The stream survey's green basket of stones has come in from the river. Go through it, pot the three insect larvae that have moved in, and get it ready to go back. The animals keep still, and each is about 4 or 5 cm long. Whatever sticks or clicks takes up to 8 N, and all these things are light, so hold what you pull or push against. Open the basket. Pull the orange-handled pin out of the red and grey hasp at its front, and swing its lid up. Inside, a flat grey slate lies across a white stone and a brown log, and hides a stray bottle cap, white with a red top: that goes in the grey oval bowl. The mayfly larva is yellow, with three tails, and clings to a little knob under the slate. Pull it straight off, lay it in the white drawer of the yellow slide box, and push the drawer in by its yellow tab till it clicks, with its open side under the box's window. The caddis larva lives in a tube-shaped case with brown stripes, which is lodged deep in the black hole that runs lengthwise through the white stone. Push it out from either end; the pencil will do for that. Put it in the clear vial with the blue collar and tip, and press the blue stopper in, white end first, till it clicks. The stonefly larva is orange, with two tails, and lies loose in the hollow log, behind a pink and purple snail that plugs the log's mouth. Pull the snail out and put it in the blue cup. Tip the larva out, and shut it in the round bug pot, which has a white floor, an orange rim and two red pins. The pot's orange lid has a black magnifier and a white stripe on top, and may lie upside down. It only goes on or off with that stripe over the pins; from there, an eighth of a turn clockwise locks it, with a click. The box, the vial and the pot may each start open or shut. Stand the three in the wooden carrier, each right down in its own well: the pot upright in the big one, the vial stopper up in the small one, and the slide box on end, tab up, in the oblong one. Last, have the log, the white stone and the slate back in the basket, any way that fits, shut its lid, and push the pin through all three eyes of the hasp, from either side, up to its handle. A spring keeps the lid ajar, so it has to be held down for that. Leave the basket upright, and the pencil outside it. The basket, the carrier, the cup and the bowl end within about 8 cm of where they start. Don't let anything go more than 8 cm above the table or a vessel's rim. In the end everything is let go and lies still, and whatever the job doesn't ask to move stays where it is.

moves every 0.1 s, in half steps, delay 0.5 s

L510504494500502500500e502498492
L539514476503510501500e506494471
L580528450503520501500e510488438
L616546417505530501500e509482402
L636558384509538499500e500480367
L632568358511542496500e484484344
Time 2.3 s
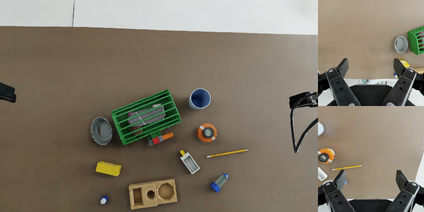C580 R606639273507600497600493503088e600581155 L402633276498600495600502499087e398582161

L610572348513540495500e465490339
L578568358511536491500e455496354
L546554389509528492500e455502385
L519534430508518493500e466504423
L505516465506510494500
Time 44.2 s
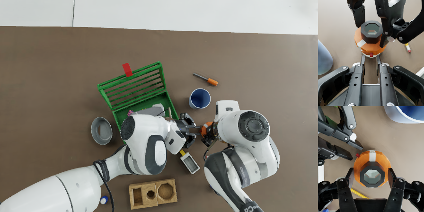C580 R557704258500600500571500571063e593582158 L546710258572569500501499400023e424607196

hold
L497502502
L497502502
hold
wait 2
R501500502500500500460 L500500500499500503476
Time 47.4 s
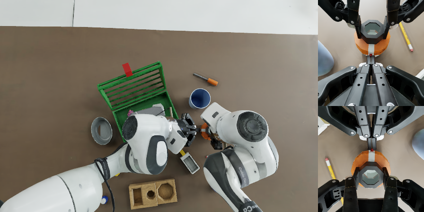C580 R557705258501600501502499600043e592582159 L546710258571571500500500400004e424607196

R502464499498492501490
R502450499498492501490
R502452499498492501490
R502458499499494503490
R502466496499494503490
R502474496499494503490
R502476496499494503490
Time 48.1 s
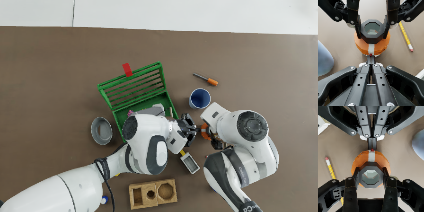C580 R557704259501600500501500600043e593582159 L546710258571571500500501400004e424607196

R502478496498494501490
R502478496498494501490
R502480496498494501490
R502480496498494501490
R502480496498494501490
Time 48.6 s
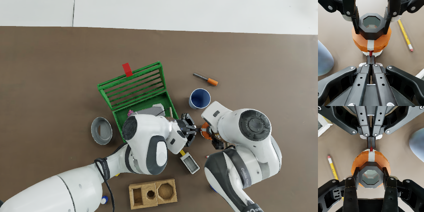C580 R557701259501600501501499600043e593581157 L546710258571571501500501400004e424607196

R502480496498494501490
R502480496498494501490
R501482495498494501490
R500486493
R500492493 L498500504
R500498493 L498500504
R499500494 L498500504
R499502494 L498500504
R499502494 L498500504
R499502494 L498500504
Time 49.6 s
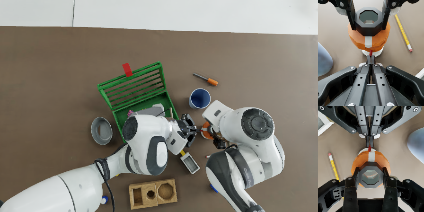C580 R557699259501600501499499600043e593581157 L546710258571571500500500400004e424607196

R499502494 L498500504
R499502494 L498500504
R499502494
R499502494
R497500495
R498500497
R498500497
R498500497
R498500497
R498500497
R498500497
R498500497
R498500497
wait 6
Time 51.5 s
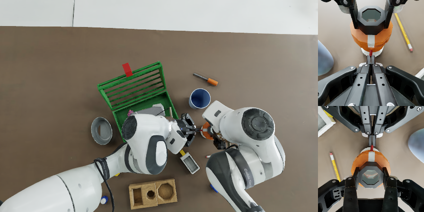C580 R557698259501600500498500600043e593581156 L546710258571570500500500400004e424607196

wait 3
L502500499500500500520
L502500499500500500520
L502500499500500500520
L503498498500500500510
L504496495
L506496494
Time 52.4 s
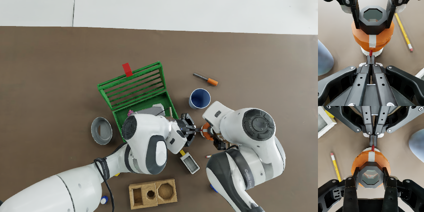C580 R557698258500600500498500600043e594581156 L546710258571571500500500400004e424607196

L505496497
L503496498
L503496498
L503496498
L503496498
L489482497
L476466498
R523480503 L463456496
R545462506 L450450495
R550456505 L453460491
R569464506 L464474487
R580478506 L476486484
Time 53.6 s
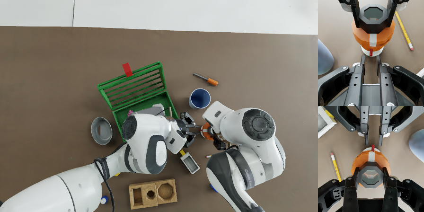C580 R557698258500600500498500600043e594581156 L545710259571571500500501400023e424607196

R592492506 L487494482
R571500502 L492498484495498499500
R573510501 L493496488493498497500
R573516501 L494494490495498496500
R584522504 L492494491496496498500
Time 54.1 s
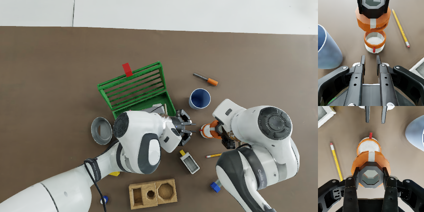C580 R565693260500600501498499600043e596580153 L540704260570571501499502400023e421602193

R569518506 L493494492496496498500
R568528508 L494494490
R567538511 L494494490
R571548514 L494494490
R559544514 L494494490
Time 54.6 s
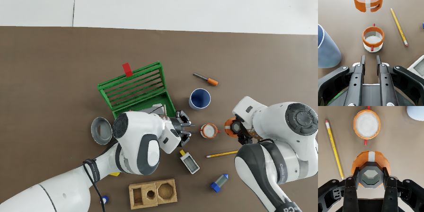C580 R580694261500600500498500600043e598580152 L540704259570571500498502400023e420602192

R546550515 L494494490
R531552517 L493494492
R521552515 L493496497
R518550515 L495496499
R517544513
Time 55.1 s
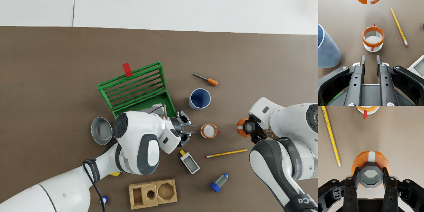C580 R593698261500600500498500600043e600580153 L540704259570571500498502400023e420602192

R517536513
R512530512
R509528511
R506528510 L502502503
R504530511 L502502503
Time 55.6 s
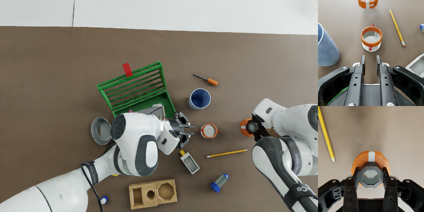C580 R598706261500600500498500600043e600581157 L539703258571571500500500400023e419601192

R504528511 L502502503
R504524511 L502502503
R504518511 L502502503
R504514511 L502502503
R504512511
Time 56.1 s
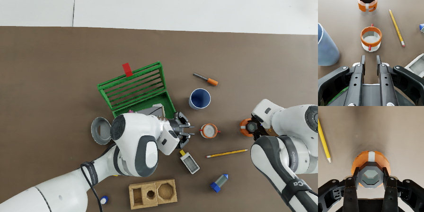C580 R599709262500600500498500600043e600582160 L538703258571571500500500400023e419601191

R505510509
R502508508
R501504506
R499500505
R499498505
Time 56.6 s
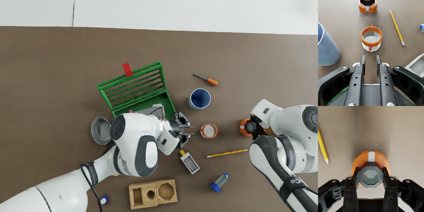C580 R600711262500600500498500600043e600582161 L538703258571571500500500400023e419601191

R499498505
R499498505
R499498505
R499498505
R498498504
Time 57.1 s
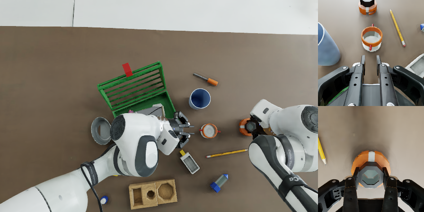C580 R600713262500600500498500600043e600583162 L538703258571571500500500400023e419601191

hold
hold
hold
hold
hold
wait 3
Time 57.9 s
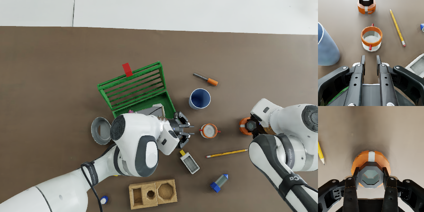C580 R600712263500600500498500600043e600583162 L538703258571571500500500400023e419601191

hold
hold
R502500499499500498520 L481488483
R500500500499500498520 L459478466
R500500500499500498520 L442472453
R499480498500500500513 L417468440
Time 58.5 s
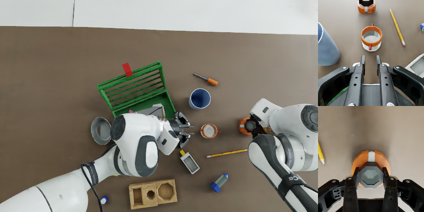C580 R600713263500600500498500600043e599583162 L538703258571571500500500400023e419601191

R501460497 L401464431
R500448496 L399464428501502506500
R481432495499498503500 L396466423500502507500
R461422493498496504500 L395466421500504507500
R449424493499496505500 L398468423500504507500
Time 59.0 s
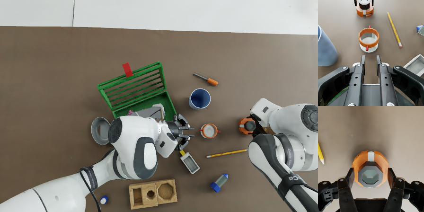C580 R600712264500600500498500600063e599583162 L537702255573569500500500400023e417599190

R433430493500494507506 L399470425500502507500
R424438494498494508506 L399470425500502507500
R418444495498494508506 L399470425501500509500
R413454498498494508500 L398470426501500509500
R411462499498494508500 L396470427501500509500
